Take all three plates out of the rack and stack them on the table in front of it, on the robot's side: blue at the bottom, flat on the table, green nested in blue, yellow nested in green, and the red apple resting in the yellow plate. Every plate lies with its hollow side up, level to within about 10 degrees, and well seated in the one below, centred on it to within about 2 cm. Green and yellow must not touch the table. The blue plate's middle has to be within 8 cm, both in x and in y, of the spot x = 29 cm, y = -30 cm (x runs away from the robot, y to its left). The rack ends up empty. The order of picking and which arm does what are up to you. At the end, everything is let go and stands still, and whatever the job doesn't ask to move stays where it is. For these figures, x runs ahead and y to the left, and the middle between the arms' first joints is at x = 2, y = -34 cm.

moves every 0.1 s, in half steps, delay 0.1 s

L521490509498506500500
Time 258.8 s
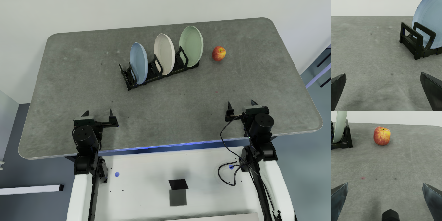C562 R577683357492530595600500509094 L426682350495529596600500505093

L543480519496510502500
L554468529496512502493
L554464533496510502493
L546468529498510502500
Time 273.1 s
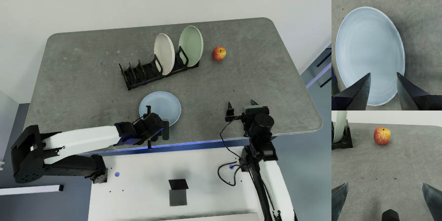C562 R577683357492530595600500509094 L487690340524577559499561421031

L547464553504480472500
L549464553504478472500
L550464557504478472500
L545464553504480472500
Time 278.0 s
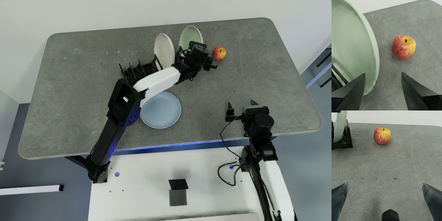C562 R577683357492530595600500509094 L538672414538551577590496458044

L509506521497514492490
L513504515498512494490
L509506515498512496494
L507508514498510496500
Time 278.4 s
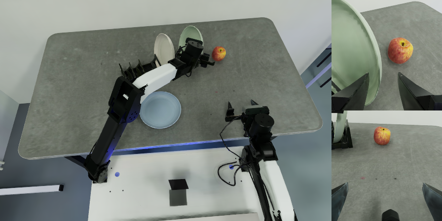C562 R577683357492530595600500509094 L539673417545550574588492453035

L505504510498506498500
L506504506500504498494
L506506506500504498494
L507506508
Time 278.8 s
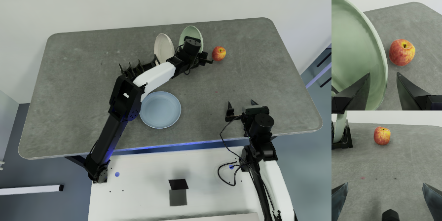C562 R577683357492530595600500509094 L539674420547549573587490451031

L506504506
L504502504
L504502502500504500470
L504504498498504502470
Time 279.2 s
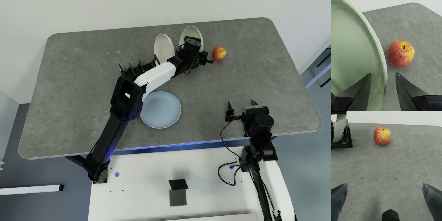C562 R577683357492530595600500509094 L539674421548549573586489451023

L502502496498504502485
L500502498500502502494
L502504498500502502494
L500502498500502502494
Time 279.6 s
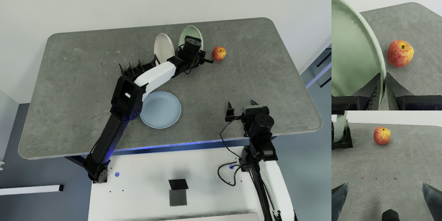C562 R577683357492530595600500509094 L540675421549549572586489450007

hold
hold
hold
hold
L506486494
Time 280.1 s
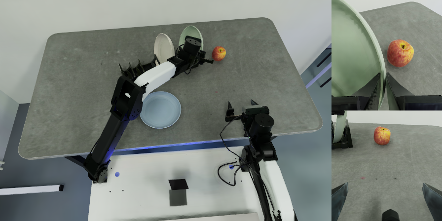C562 R577683357492530595600500509094 L540675421549549572586490449007

L513472491
L521452479
L536436466
L548428445
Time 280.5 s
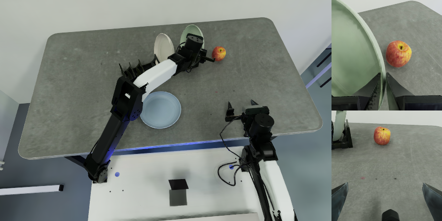C562 R577683357492530595600500509094 L542669418547551571586491449006

L551422429
L537436422502504498495
L521446425504506502495
L506456440506502504495
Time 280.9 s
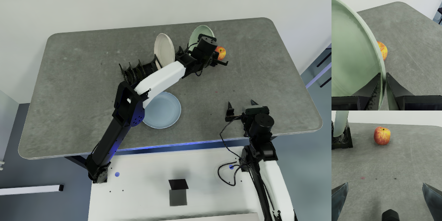C562 R577683357492530595600500509094 L551660403550553568583492445006

L487472445507504508495
L478484438507508512495
L478482434509512513495
L478480432511514513495
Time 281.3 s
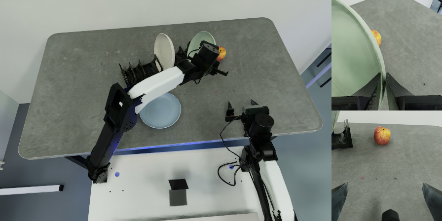C562 R577683357492530595600500509094 L547661391548558566580501440006

L472484434511514513495
L468486438511514515495
L480482465509508509495
L480484465509510509495
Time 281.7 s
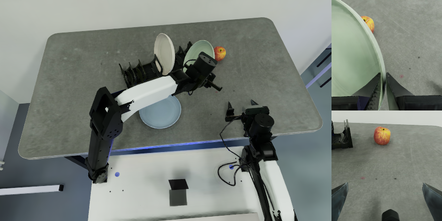C562 R577683357492530595600500509094 L542663379548561563574511433006

L469494452509512513495
L466496442509514517495
L466494442509516517495
L459498445509518519495
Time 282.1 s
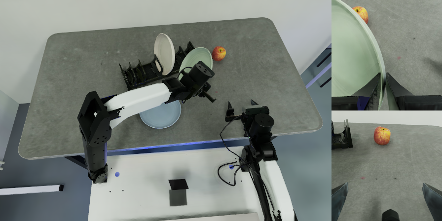C562 R577683357492530595600500509094 L535665368547566559564522426006

L461500453509516519495
L459502453509516519495
L455504453509518521495
L460502461509516517495
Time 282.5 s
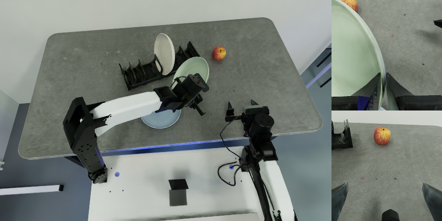C562 R577683357492530595600500509094 L526670357543571555550532419006

L460504463509516519495
L454508461509518521495
L460504469509514517495
L458506473509516517495
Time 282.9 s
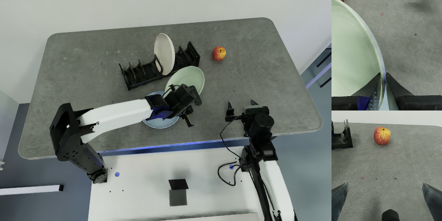C562 R577683357492530595600500509094 L517674349539576552534540415006

L452510473509518521495
L459506477509516517495
L457510479509516519495
L449514481509518521495
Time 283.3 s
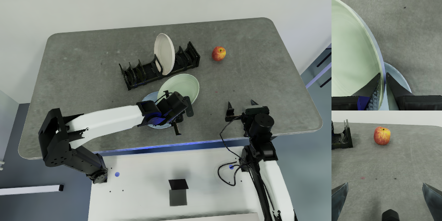C562 R577683357492530595600500509094 L509678345534579550520546414006

L461508486507514516495
L459510489509516519495
L449516489509520521495
L458510493507516516495
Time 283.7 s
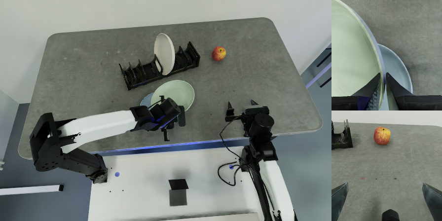C562 R577683357492530595600500509094 L500683341529583548502550413006

L460510497507516516495
L460512497509516517495
L458512497507516516495
L466508502507512512495
